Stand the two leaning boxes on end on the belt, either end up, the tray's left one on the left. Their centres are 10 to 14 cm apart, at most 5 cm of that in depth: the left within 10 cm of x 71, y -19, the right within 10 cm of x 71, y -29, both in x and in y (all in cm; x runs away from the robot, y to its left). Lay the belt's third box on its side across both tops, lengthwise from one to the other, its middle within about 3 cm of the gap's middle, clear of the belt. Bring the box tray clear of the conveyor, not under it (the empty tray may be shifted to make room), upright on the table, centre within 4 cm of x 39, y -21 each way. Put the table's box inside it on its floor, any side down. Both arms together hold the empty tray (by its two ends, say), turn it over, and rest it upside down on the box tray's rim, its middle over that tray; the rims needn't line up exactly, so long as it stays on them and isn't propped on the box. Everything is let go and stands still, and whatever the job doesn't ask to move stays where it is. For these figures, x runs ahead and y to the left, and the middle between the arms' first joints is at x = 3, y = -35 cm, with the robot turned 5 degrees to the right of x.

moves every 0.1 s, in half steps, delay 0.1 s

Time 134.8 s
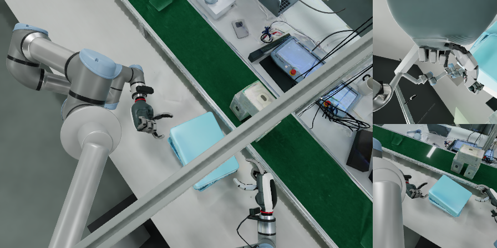C575 R566815284419503558558506581088 L479810336588464469461481410088

hold
hold
hold
hold
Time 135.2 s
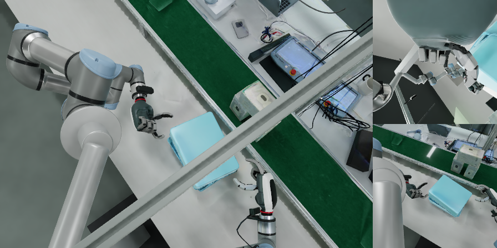C575 R565815284419503558558506581088 L479810336588464469461481410088

done
